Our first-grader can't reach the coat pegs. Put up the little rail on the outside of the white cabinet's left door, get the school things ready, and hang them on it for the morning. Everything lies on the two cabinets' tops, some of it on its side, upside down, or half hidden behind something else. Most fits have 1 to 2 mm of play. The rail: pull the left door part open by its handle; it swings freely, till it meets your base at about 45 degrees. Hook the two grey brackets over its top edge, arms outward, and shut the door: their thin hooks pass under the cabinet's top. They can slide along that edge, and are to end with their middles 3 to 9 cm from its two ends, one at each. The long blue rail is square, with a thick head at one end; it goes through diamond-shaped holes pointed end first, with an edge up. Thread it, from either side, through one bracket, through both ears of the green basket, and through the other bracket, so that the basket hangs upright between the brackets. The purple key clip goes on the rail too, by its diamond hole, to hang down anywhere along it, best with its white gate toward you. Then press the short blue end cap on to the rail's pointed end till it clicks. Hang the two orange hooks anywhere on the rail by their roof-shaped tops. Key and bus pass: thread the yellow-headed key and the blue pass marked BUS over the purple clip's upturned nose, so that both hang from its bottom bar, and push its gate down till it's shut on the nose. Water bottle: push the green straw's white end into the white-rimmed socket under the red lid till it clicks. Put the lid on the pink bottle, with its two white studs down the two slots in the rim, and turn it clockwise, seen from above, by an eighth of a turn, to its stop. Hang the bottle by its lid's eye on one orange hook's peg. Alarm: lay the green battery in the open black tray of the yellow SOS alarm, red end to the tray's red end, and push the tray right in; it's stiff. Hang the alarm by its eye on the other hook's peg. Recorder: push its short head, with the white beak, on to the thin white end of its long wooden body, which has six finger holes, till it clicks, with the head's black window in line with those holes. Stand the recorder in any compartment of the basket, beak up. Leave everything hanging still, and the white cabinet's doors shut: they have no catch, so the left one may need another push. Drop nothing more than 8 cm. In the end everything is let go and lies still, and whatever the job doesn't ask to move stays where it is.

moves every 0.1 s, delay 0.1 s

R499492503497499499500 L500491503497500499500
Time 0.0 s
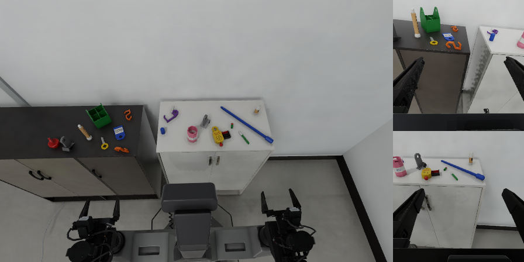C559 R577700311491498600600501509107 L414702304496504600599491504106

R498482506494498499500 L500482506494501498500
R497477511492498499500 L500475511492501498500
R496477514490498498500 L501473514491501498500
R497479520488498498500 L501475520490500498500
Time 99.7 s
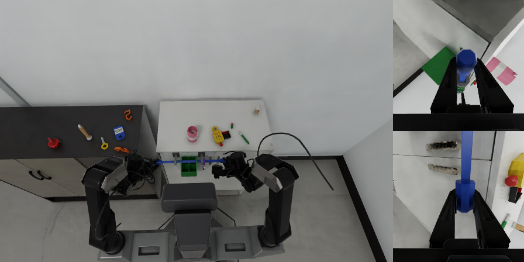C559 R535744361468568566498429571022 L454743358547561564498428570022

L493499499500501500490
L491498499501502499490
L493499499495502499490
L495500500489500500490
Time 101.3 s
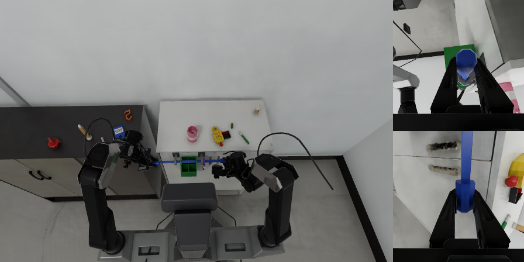C559 R534744361468568566498430571022 L452743355551586507498493600022

L506500501494500500490
L507500501
L506500500
L506500501
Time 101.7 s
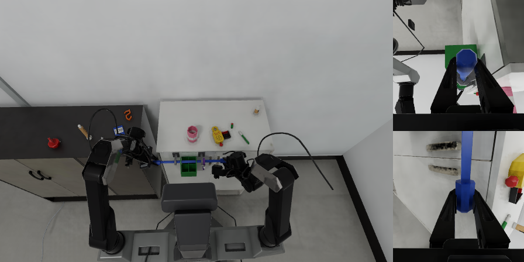C559 R534744361468568566498430571022 L454743356551586503498498600022

L508500500
L508499500
L508499499
L508499499
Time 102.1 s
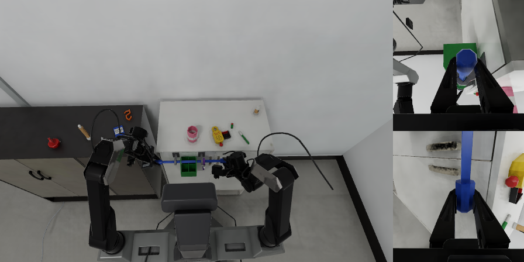C559 R534744361468568566498430571022 L456743356551586503497498600022

L507500499
L505500499
L503500499
L502500499
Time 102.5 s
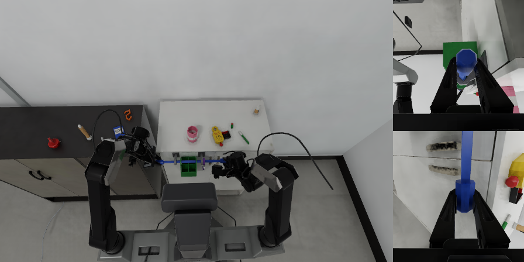C559 R534744361468568566498430571022 L458743356551586503498498600022

L502500499
L502500499
L502499499
hold
R499499499 L506499498
R498499499500499501490 L511498497500502498490
R493498498500497502490 L514497496499503497490
R489498497500496502490 L513497495498502497490
R485497495500494503490 L517496493499503496490
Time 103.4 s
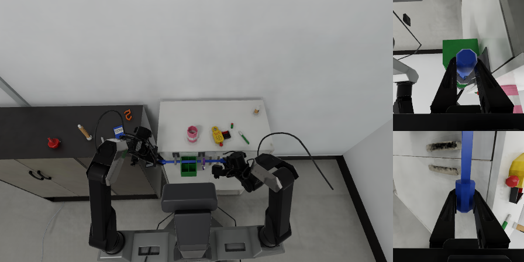C559 R535744361468568566498430571022 L460743356551586503498498600022

R480496494500493504490 L522495492499504496490
R480496494500493504490 L521495491499505496490
R481496494500493504490 L520495491499505495490
R485497495500494503490 L514496493499504495490
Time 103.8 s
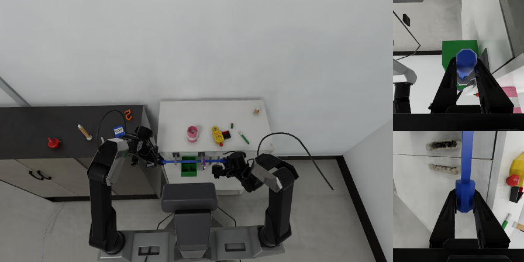C559 R535744361469568566498430571022 L460743357550587503497498600022

R489498496500495503490 L511497494499503496490
R491498497500497502490 L508497495500503497490
R493499498500497502490 L506498496500502497490
R493499498500497502490 L505498496499501497490
R496499499500498501490 L503499497499501498490
R498500500500499501490 L500500498500501499490
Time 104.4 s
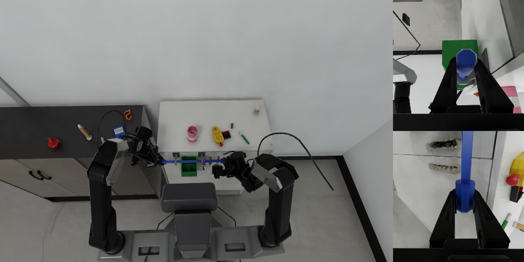C559 R535744361469568566498430571022 L461743357550586503497498600022

R501500500500500500490 L498500499500500500490
L498500499
L498500499
hold
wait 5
